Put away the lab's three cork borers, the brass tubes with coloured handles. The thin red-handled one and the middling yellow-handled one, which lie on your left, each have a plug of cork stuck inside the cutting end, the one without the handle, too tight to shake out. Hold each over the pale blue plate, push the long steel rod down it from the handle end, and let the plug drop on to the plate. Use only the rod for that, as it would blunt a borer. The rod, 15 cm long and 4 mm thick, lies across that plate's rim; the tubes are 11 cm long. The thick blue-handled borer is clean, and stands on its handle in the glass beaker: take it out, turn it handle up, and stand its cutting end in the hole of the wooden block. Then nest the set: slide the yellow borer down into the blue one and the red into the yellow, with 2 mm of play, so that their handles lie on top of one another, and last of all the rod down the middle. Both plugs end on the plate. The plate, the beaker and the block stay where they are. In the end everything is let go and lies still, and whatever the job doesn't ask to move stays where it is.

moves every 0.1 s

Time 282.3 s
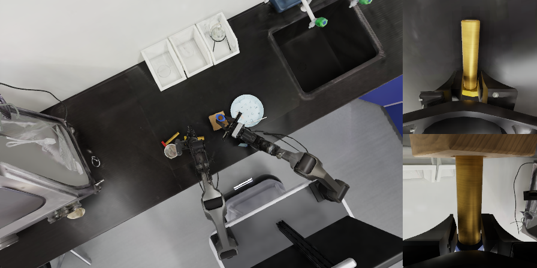C585 R527780295416499554446501416025 L489807268481596521513524404020

R500507499 L500504497
R500507499 L501504497
R501507499 L501504498
R501507499 L501504498
R501507500 L500504497
R501506499 L500504497
R500506499 L501504497
R500506499 L501504497
R501505500 L501504497
R500489500 L500504497
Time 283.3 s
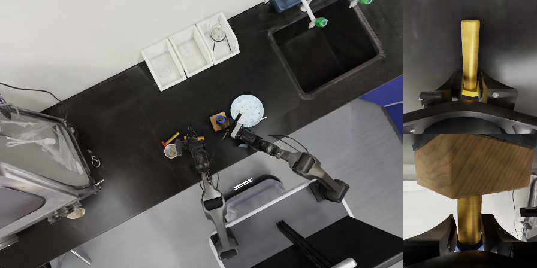C585 R528788294416506554446501416026 L489807268481596521513524404020

R498479501503500505490 L500504497
R498480501503500504490 L501504497
R498480501503500504490 L501504498
R498482501503500504490 L501504498
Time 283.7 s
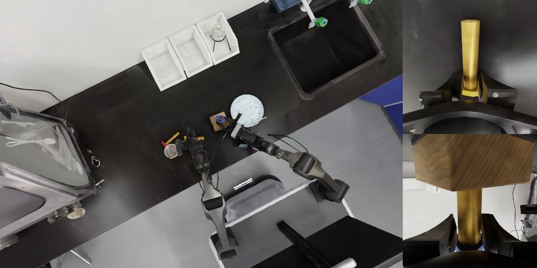C585 R528786294416506554446501416026 L489807268481596521513524404020

R499486501503500503490 L500504497
R499490501502500503490 L500504497
R499493501 L501504497
R499495501 L501504498
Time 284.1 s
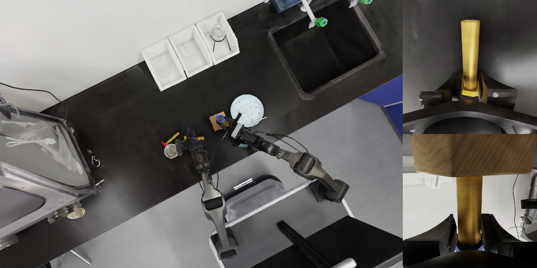C585 R527784294416503554446501416026 L489807268481596521513524404020

R499496501 L501504498
R500498500 L501504497
L500504497
L500504497
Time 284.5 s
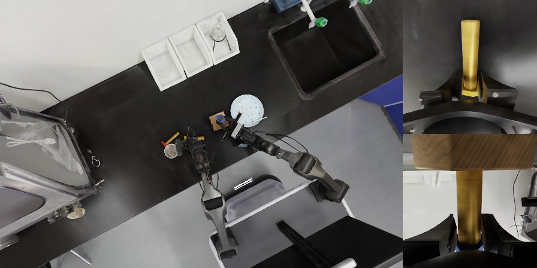C585 R527783295416502554446501416025 L489807268481596521513524404020

L501504498
L501504497
L501504497
R500502500 L501499497500500500490
R500504500 L502494496501500500490
R500506500 L505484495504501502490
R500508500 L507473494507502503490
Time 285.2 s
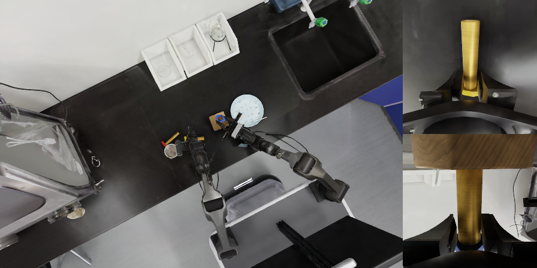C585 R527783295416501554446501416025 L490807267480595523513525404020

R500507500500500499527 L505467497510506505490
R500508500499500499527 L503462505514511507490
R506510497499500498522 L499459516517516510490
R512514493 L496457523519519513490
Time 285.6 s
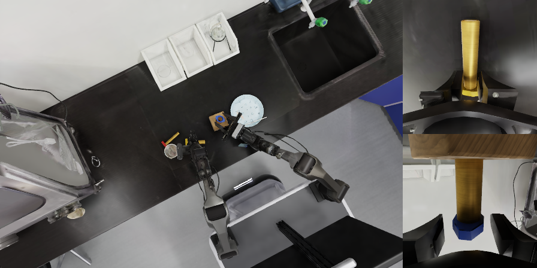C585 R528780294416498554446501416051 L491805265478592531502532405020

R523519487497500496500 L495457525520520514490
R531522482496500495500 L495458524520520515490
R533523485492501496500 L496456524520519515490
R531522491488502496500 L496454525520519516490
